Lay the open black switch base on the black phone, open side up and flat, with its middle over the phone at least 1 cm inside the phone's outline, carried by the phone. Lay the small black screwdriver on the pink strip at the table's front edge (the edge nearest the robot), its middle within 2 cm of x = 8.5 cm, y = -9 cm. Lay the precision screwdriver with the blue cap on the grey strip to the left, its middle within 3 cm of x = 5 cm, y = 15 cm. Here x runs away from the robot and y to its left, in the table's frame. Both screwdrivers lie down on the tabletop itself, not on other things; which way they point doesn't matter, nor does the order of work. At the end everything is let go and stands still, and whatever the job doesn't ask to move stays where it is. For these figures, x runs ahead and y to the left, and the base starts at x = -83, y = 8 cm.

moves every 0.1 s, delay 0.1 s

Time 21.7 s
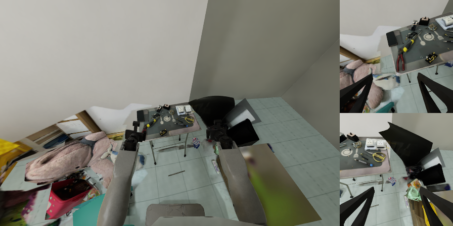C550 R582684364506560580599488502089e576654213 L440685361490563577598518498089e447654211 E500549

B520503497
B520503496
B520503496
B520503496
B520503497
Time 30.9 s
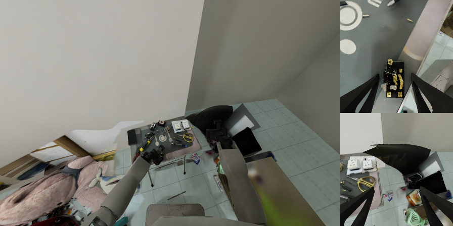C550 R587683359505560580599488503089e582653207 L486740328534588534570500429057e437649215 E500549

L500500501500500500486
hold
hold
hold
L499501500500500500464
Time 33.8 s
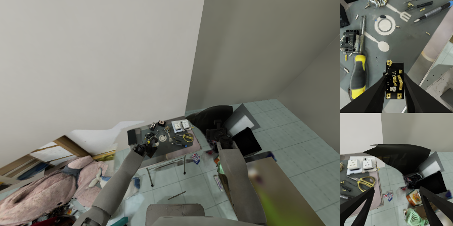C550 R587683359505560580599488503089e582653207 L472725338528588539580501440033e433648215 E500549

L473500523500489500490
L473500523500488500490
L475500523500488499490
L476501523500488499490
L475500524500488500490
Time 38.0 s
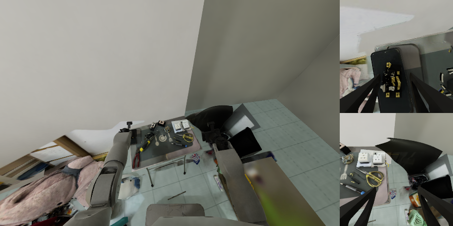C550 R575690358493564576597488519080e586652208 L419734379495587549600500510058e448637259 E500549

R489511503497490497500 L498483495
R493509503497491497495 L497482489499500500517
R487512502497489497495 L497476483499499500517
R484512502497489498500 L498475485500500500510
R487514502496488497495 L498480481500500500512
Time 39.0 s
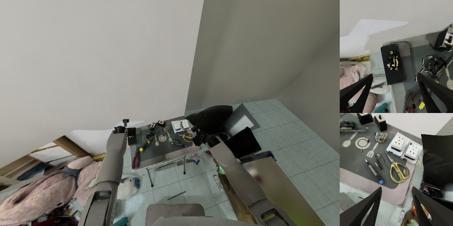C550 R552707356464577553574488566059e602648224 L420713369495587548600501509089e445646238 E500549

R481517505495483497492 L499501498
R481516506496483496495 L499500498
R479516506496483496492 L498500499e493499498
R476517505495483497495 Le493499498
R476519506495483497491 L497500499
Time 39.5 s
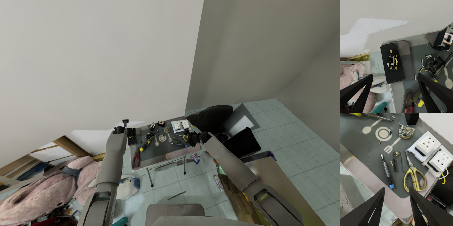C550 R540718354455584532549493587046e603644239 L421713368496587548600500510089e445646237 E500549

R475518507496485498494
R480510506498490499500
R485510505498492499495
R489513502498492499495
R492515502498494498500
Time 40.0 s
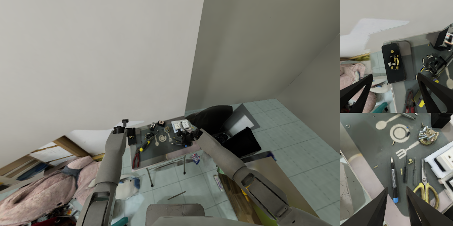C550 R531726355452586517529497596034e596641252 L420712368495587548599500510089e444646237 E500549

R491509503498495499500
R490506503499495500500
R493505503500497500500 Le493499499
R498506503 Le492499499
R500508501 L498499500
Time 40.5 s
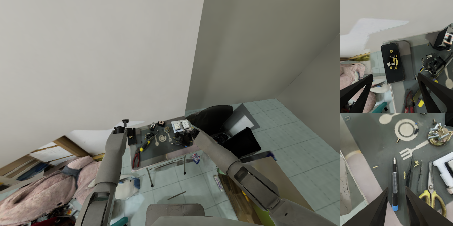C550 R528731355453587511522500598033e591639257 L421712368496588548600500510089e443646237 E500549

R499508500499499500500 L496499500
R498507501 L501501500
R497503503
R497500502
R498499501
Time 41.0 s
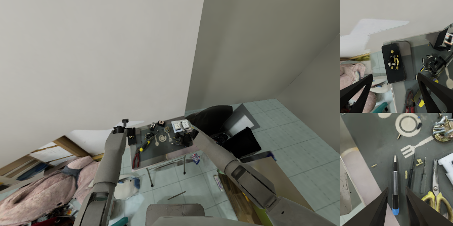C550 R528734355453588510522501598033e588639258 L420712368495588548600500510089e442646237 E500549

hold
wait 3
R498500506501502500500
R497500511501505500500
R494500514500508500500
R493499514500508500500
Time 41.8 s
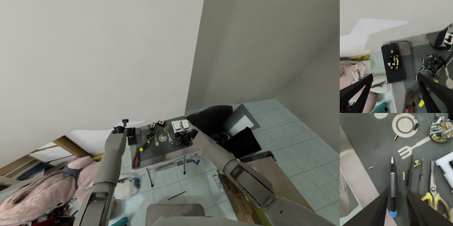C550 R527735357454588512525499597033e586639259 L420712368495588548600500510089e442646237 E500549

R494499512500507500500
R495500509500506500500
R498501506500505500500
R498501506499504501500
R498500507499505501500
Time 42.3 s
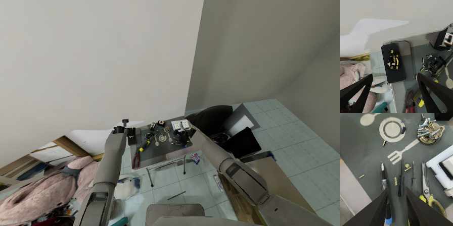C550 R525735362455588517534499594033e582638261 L420712368495588548600500510089e442646237 E500549

R498499509500505500500
R497499507500504500500
R497500503
hold
hold
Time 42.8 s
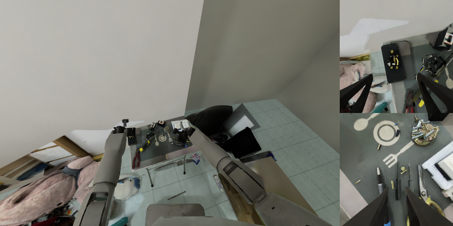C550 R524735364456588519538499592033e579638262 L420712368495588548600500510089e442646237 E500549

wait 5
R501500497500498500500
R502500494500495500500
R504500489500490500500
R506500487500488500500
R508500492501491499500
R507499494501493499500
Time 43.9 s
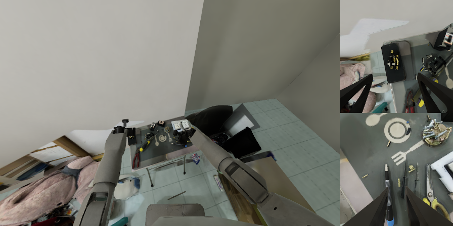C550 R525735360453588513529501596033e582638262 L420712368495588548600500510089e442646237 E500549

R504499493500492500500
R502499492500492500500
R504499494500493500500
R504499495501493500500
R504499494501493499500
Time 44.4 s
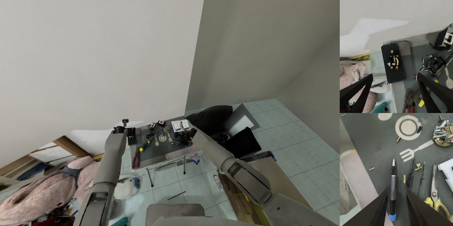C550 R526735356452587508517501598033e585637261 L420712368495588548600500510089e442646237 E500549

R503499496500496499500
R502499499
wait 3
R501502499501500500500
R502504498501502500500
R502504497
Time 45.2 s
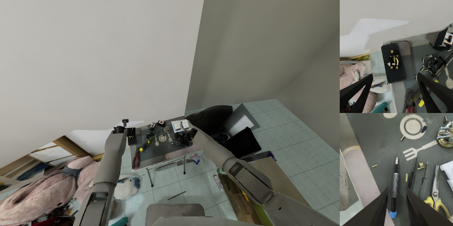C550 R527735356452588507514500599033e586637261 L420712368495588548600500510089e442646237 E500549

R501506495500503501500
R502510494499504500500
R502510494499504500500
R499509496
R500509497
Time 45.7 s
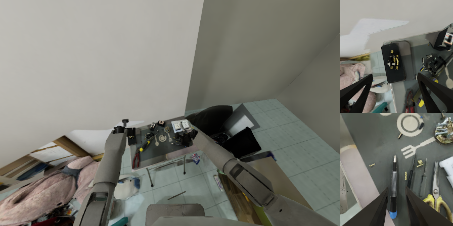C550 R528737356453587510518499598033e586638260 L420712368495588548600500510089e442646237 E500549

R499508497
R497507498
R496508499
R497506499
R497501500
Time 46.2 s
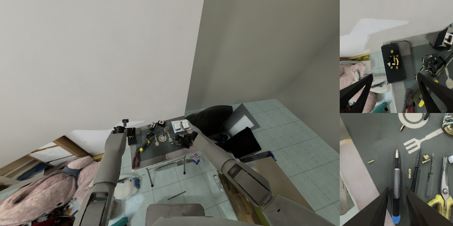C550 R529741354453588509519500598033e584638260 L420712368495588548600500510089e442646237 E500549

R498499501
hold
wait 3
R499500501500500500485
R499500501500500500485
R498499501500500500492
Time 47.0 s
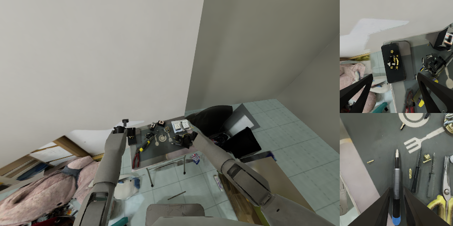C550 R529741354453588509519500598021e584638260 L420712368495588548600500510089e442646237 E500549

hold
hold
hold
R501501499500500500484
R500501499500500500484
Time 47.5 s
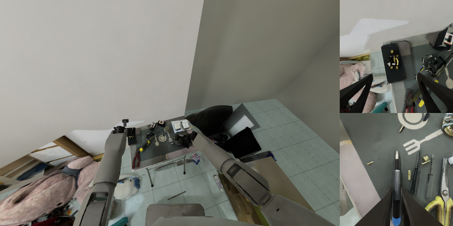C550 R528741354453588509519500598015e584638260 L420712368495588548600500510089e442646237 E500549

R501501499500500500487
R501501499500500500487
R501501499500500500487
R500497500
R500493500
R500486500
R502483499
R505487499
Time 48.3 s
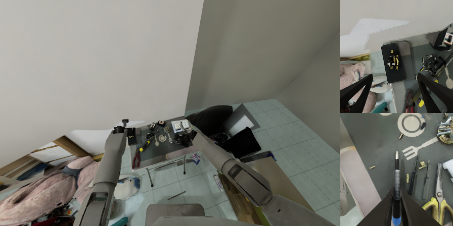C550 R526737355452587510518499598014e585638260 L420712368495588548600500510089e442646237 E500549

R504490499
R502495498
R501499498
R501501498
R501501498
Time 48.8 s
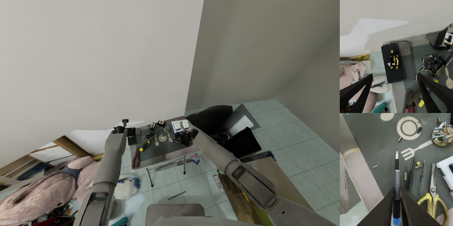C550 R527733355452587510518499598014e589639258 L420712368495588548600500510089e442646237 E500549

R502501498
R502501498
R502501499
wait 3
R494500497500499500490
R488500493500498500490
R477500485500495500490
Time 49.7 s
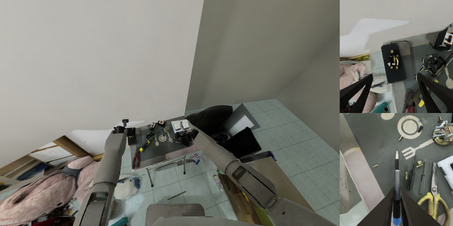C550 R527733354452587510518499598014e589639258 L420712368495588548600500510089e442646237 E500549

R469501479500493500490
R475501482500495500490
R472500482500494500490
R470500481500493500490
R469500481500492500490
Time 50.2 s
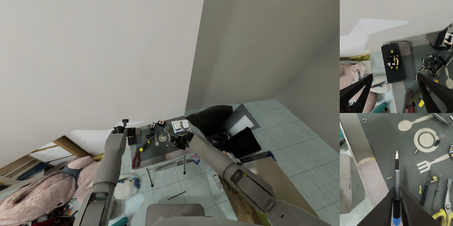C550 R517734346452588505510499600014e587641255 L420712368495588548600500510089e442646237 E500549

R465499480500492501490
R464499479500491500490
R468499480500492500490
R467498480500492501490
R466498480500491501490
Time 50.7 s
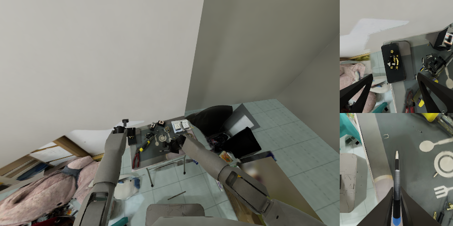C550 R503734337452588498497500600014e582642254 L420712368495588548600500510089e442646237 E500549

R468499481500491500490
R465498480500492500490
R465498481501493501490
R468499482501493501490
R479498489500495501490
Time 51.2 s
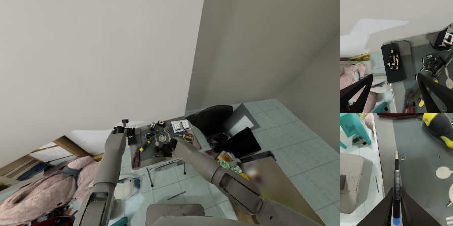C550 R489734327453588492484500599014e576643253 L420712368495588548600500510089e442646237 E500549

R484504492500497500490
R487508494500498500490
R488511493501498500490
R487508493501497500490
R488506495
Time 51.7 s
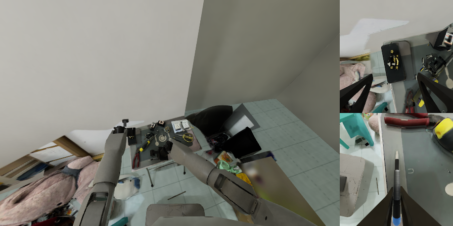C550 R482736322453588490480500598014e571643253 L420712368495588548600500510089e442646237 E500549

R491503497
R495504499
R498506501
R499508501
R497507501
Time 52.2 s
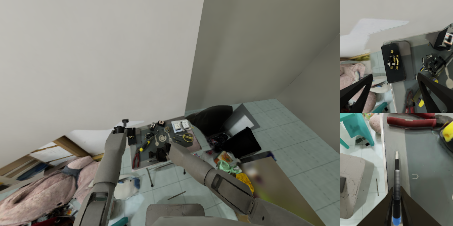C550 R480739321453588489479501598014e568643253 L420712368495588548600500510089e442646237 E500549

R496504502
R496501503
R497499503
R498499502
R498498502
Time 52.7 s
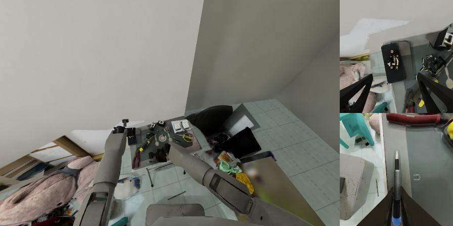C550 R479741320453588489479501598014e567643253 L420712368495588548600500510089e442646237 E500549

R498499502
R499500502
R498499502
R498499501
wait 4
R500500500500500500514
R500500500500500500513
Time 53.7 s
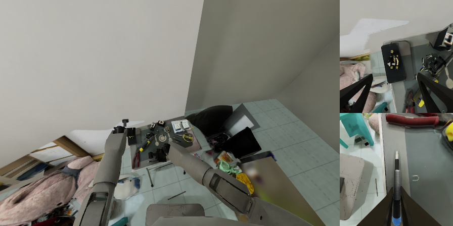C550 R479741321453588489478500598014e567642253 L420712368495588548600500510089e442646237 E500549

R500500500500500500512
hold
hold
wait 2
R501493500
R500485500
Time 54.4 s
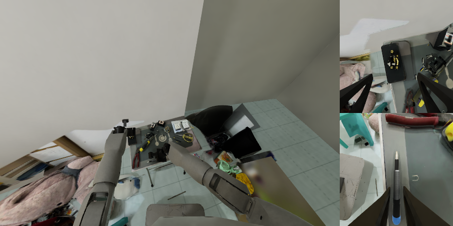C550 R479740321453588489478500598025e567642253 L420712368495588548600500510089e442646237 E500549

R511479508500503500500
R524478517499507500500
R535489524499510499500
R538499525500511499500
R535505521499510499500
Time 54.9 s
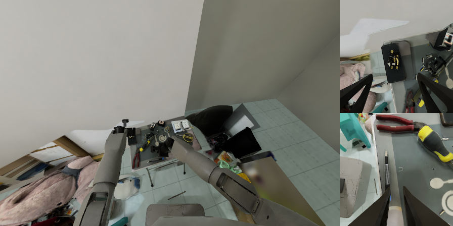C550 R484730329451587494486499599025e574642254 L420712368495588548600500510089e442646237 E500549

R532504520499510500500
R532504522499511500500
R533504523499512499500
R535505522499512499500
R533504522499512499500
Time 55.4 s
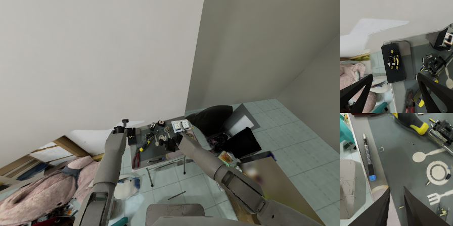C550 R499730341451587503504499600025e579642254 L420712368495588548600500510089e442646237 E500549

R533503522499512500500
R533503521499511500500
R533503523499511499500
R533504522499511499500
R521502514499507500500
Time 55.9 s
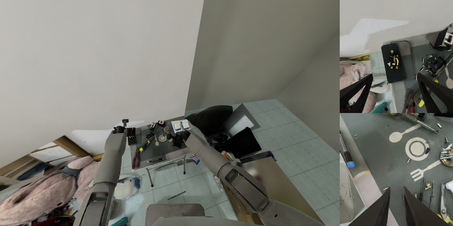C550 R513732352452587511522500597025e581641256 L420712368495588548600500510089e442646237 E500549

R518501513500505500500
R517502513500505500500
R518504513499505500500
R515502512500504500500
R512500511500504500500
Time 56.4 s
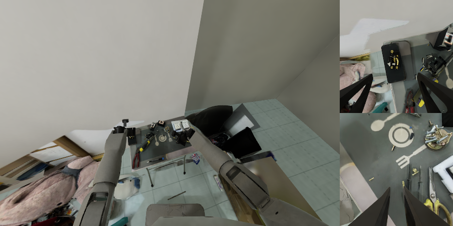C550 R522733359454588515531500595025e582640258 L420712368495588548600500510089e442646237 E500549

R508501507
R507502505
R506502505500502500500
R505502505
R505502506500502500500
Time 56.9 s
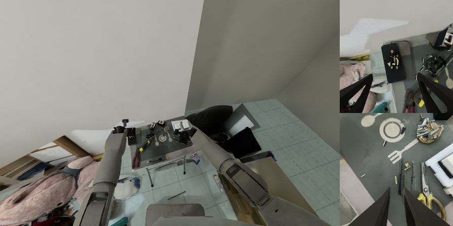C550 R526734362455588517535500594025e582639260 L420712368495588548600500510089e442646237 E500549

R505502506
R504501505
R501500503
hold
hold
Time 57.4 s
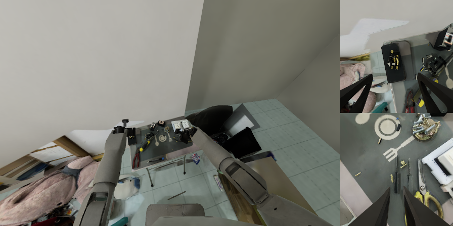C550 R528735363456588517536500593025e581638261 L420712368495588548600500510089e442646237 E500549

hold
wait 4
R501502499500501500500
R501505499
R501508497500502500500
R500509496
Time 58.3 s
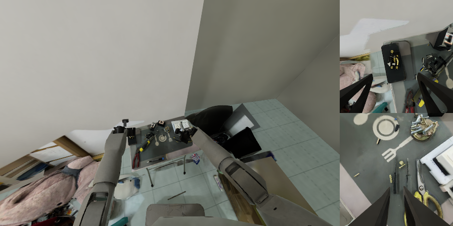C550 R528735364456588518537499593025e581638262 L420712368495588548600500510089e442646237 E500549

R499506497
R499507496
R500508497499500501500
R500507497
R500507498
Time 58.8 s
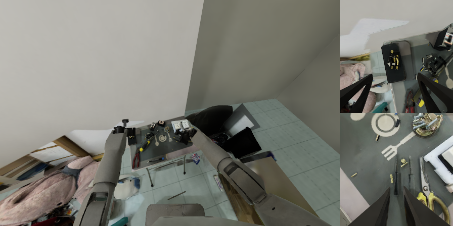C550 R528739363455588518538500592025e579638262 L420712368495588548600500510089e442646237 E500549

R499505501
R498503502
R498504501
R500505500
R500504500
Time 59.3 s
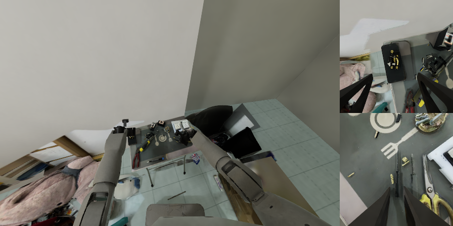C550 R528741363455587518538501592025e577637263 L420712368495588548600500510089e442646237 E500549

hold
hold
hold
hold
hold
R500501499500500500487
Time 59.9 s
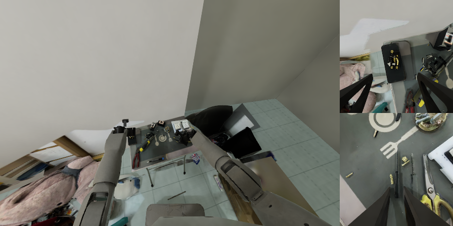C550 R528742363455587518538501592026e576637264 L420712368495588548600500510089e442646237 E500549

R500501499500500500487
R500500499500500500493
hold
hold
hold
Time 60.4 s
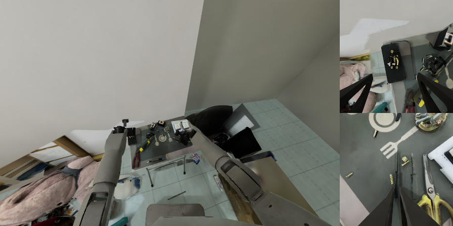C550 R528742363455587518538501592012e576637264 L420712368495588548600500510089e442646237 E500549

R501501500500500499488
R500501500500500499488
R500500500500501500492
R500500500500501500492
R501501500500500500492
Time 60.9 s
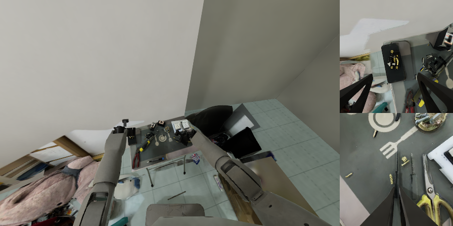C550 R528742363455587518538500592009e576637264 L420712368495588548600500510089e442646237 E500549

R500497499
R500492500
R499486499
R502483499
R504485499
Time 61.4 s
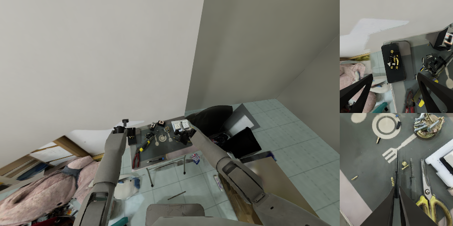C550 R526737363455587518538500592009e578638262 L420712368495588548600500510089e442646237 E500549

R504489499
R503495499
hold
hold
hold
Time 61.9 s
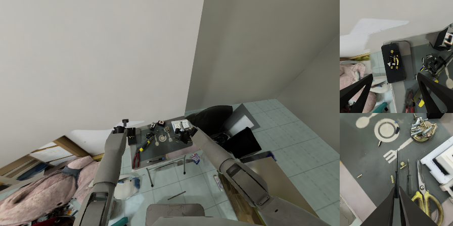C550 R527734363455587519538500592009e582639260 L420712368495588548600500510089e442646237 E500549

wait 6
R503500495500497500492
R506500490500495500492
R513501482500490499492
R518502476500485499492
R520502474500482499492
R522501476501482499492
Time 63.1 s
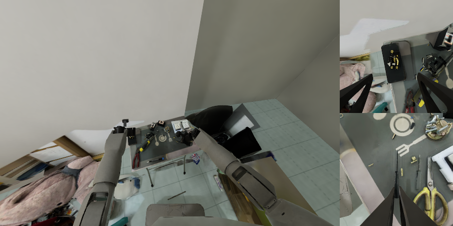C550 R531733355452587510523501597009e589639257 L420712368495588548600500510089e442646237 E500549

R521500476501481499492
R519500476501482499492
R514501484501489499492
R510506488500493500492
R507510488500493500492
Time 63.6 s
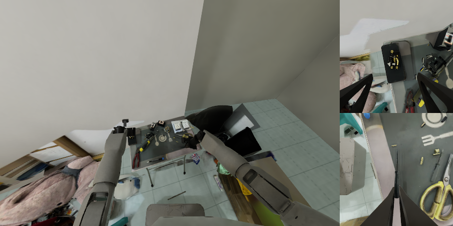C550 R540733345452588498497500600009e600638254 L420712368495588548600500510089e442646237 E500549

R506512488500493500492
R506510490500495500492
R504507494500496500492
R501507497
R501508499
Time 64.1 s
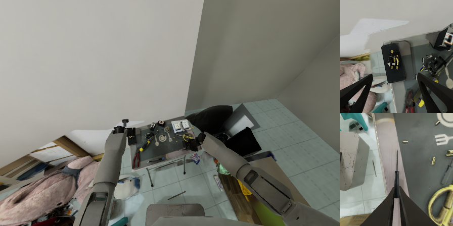C550 R542737341452587494488500599009e601638254 L420712368495588548600500510089e442646237 E500549

R500508500
R497507501
R495507501
R495504502
R496501503
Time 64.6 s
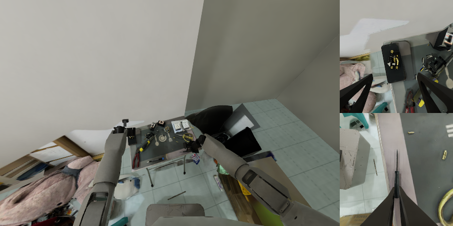C550 R543741339452588493487501599009e599639254 L420712368495588548600500510089e442646237 E500549

R497499503
R498499503
R498499503
R498499503
R498499502
R498499501
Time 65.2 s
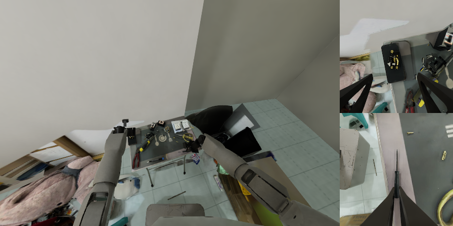C550 R543742340452588494487500599009e598639255 L420712368495588548600500510089e442646237 E500549

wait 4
R500500500500500500514
R500501500500500500513
R500500500500500500511
hold
hold
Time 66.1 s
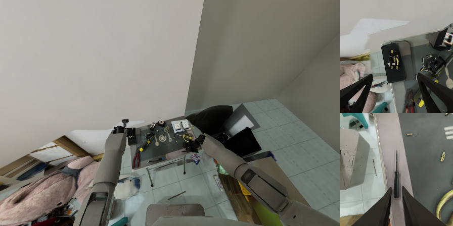C550 R542741340452588494487500599020e599638255 L420712368495588548600500510089e442646237 E500549

hold
R501495500
R501490499
R501478500500501500507
R505471500500501500507
R511464501500501500535
R514460503499500499532
R514461505500500499540
